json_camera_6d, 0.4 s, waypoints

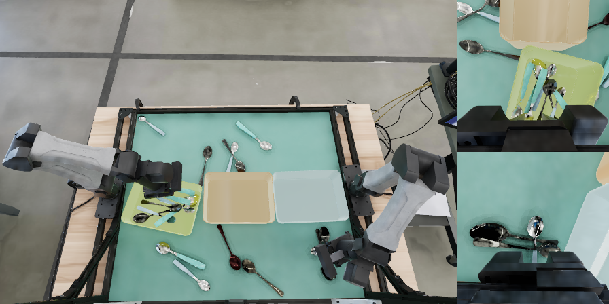R 387 318 950, -21 26 94, -33 -92 18, 11. L -251 142 971, 31 40 86, 5 90 -43, 37. Camera 1019, -1 -42 -91
{"right": {"position": [0.387, 0.318, 0.950], "rotation": [-0.919, 0.275, -0.284, -0.334, -0.925, 0.182], "gripper": 0.011}, "left": {"position": [-0.251, 0.142, 0.971], "rotation": [0.950, -0.173, -0.260, 0.046, 0.901, -0.432], "gripper": 0.037}}

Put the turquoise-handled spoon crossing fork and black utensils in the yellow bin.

{"right": {"position": [0.351, 0.289, 0.887], "rotation": [-0.915, 0.254, -0.314, -0.328, -0.920, 0.212], "gripper": 0.000}, "left": {"position": [-0.206, 0.102, 0.956], "rotation": [0.837, -0.544, -0.057, 0.473, 0.773, -0.424], "gripper": 0.037}}
